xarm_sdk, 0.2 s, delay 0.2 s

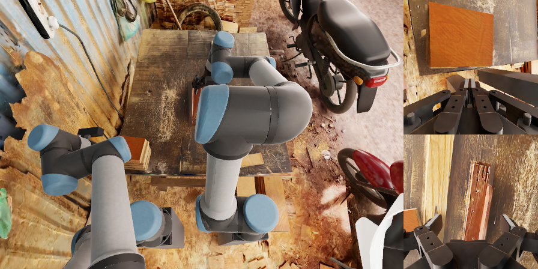R 564 -49 135, -5 22 -97, -8 97 23, 85. L 223 313 164, 10 -38 -92, -16 -92 37, 1. Camera -100 9 947, 47 -3 -88, -5 -100 1
right.set_servo_cartesian([563.7, -48.8, 134.5, 166.9, -1.6, -174.7])
right.set_gripper_position(849)
left.set_servo_cartesian([223.4, 312.8, 164.1, 158.3, -8.6, -6.3])
left.set_gripper_position(14)

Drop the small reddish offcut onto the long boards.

right.set_servo_cartesian([634.9, -176.6, 98.5, 170.8, 1.4, -169.6])
right.set_gripper_position(850)
left.set_gripper_position(0)
